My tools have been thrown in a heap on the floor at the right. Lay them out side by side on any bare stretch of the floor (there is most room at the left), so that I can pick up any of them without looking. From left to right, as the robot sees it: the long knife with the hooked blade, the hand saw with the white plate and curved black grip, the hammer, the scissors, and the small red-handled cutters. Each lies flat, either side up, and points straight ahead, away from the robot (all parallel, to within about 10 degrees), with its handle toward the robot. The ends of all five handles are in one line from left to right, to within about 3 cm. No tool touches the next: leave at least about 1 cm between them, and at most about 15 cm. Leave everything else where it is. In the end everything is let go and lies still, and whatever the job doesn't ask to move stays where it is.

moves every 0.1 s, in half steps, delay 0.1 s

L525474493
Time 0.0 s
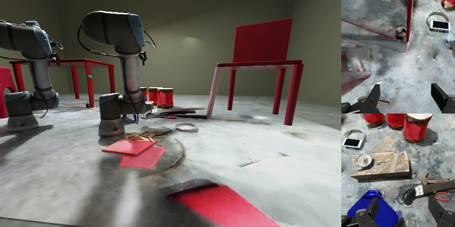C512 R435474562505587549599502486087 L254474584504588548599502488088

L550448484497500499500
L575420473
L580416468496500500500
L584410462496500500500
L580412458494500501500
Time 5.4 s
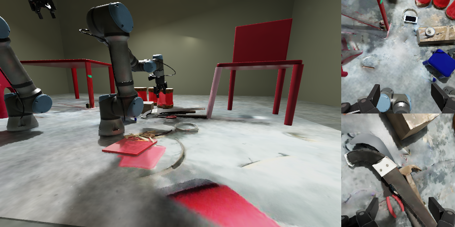C512 R479536565506595532552470580087 L296405529505593537599500488088

R450562507506434475500
R455554503505440476500
R460546498504446479500
R465540496503452481500
R471532493504462485500
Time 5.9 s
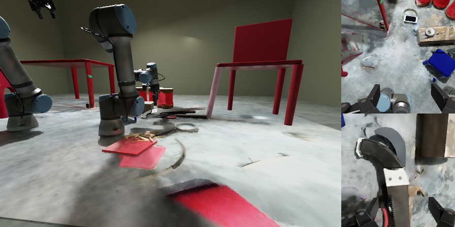C512 R469549567506592539502461592087 L296405529505593537599500488088

R478524495503472488500
R486514498501484493500
R493506499500492496500
hold
hold
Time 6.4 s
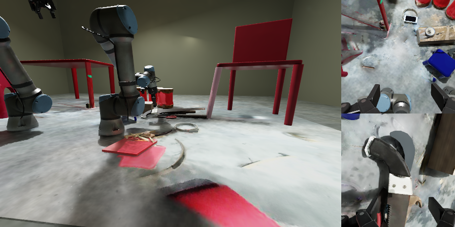C512 R465552566505591541484460590087 L296405529505593537599500488088

hold
hold
R502512504496500502492
R501524508495500502492
R503532512493500503492
R503530512494500501500
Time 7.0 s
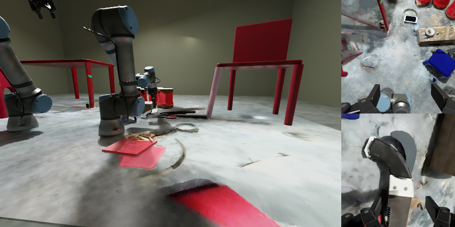C512 R465555567505592539484462591079 L296405529505593537599500488088

R504530514492500501500
R502530514492500501500
R501524513495500502500
R500524511
R500526511
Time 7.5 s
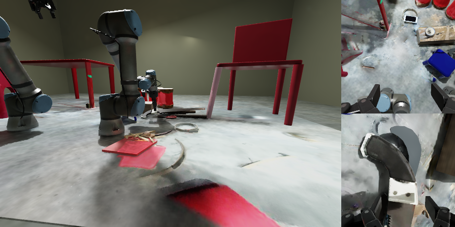C512 R466562569503594535484466593079 L296405529505593537599500488088

R503532512
R500534511
R501528508
R501520506
R500516504
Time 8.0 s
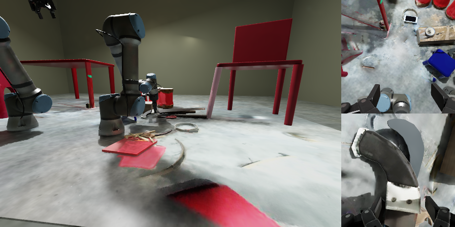C512 R466568572503594535484466593079 L296405529505593537599500488088

R501510502500500500460
R501504502500500500460
R500500500500500500460
R500500500498500501460
R500500500500500500460
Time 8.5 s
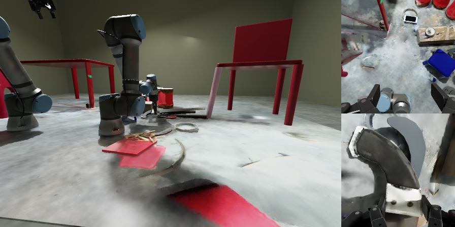C512 R466569572503594535484466593063 L296405529505593537599500488088

R500500500500500500460
hold
hold
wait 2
R498464501
R496426502
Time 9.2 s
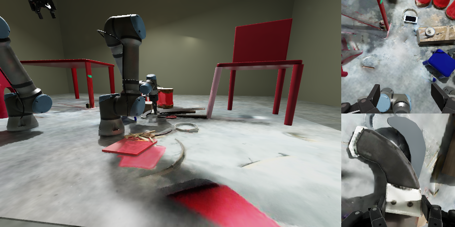C512 R466569572503594534484467593063 L296405529505593537599500488088

R493388503
R492380501
R490374502
R491374504
R486376504
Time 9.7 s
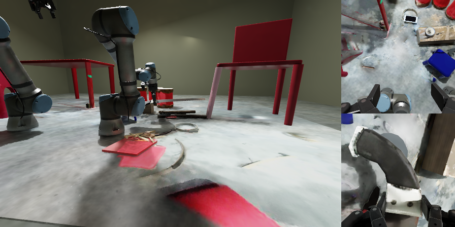C512 R464542572503594534484467593063 L296405529505593537599500488088

R483376501
R462384498489502500490
R445392494479502503490
R420410492467502504490
R410420490462502504490
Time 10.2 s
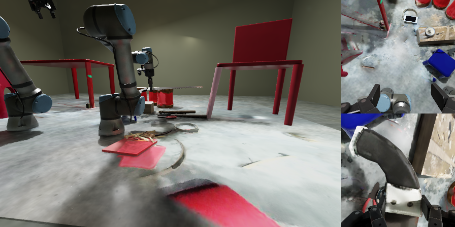C512 R455517571502597524485477596063 L296405529505593537599500488088

R399430491460502505490
R399432491460502505490
R436458494476502504490
R472480497487500501490
hold
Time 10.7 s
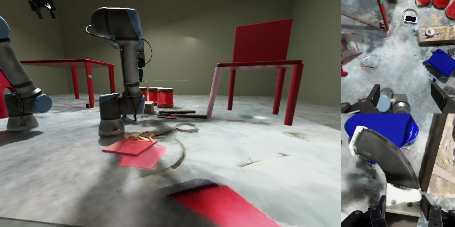C512 R437505570500600500487500599063 L296405529505593537599500488088

hold
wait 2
R492502510500498500490
R466506533500492500490
R426510569502482499490
R379518601502472499490
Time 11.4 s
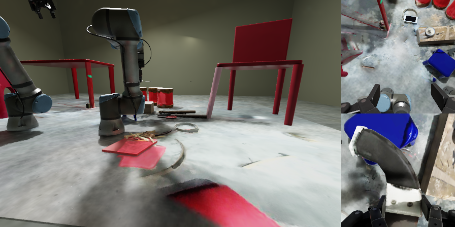C512 R432506575500600499482501598063 L296405529505593537599500488088

R329528621500464500490
R279540628500458500490
R228554618500452500490
R311540572500468500490
R285550553500466500490
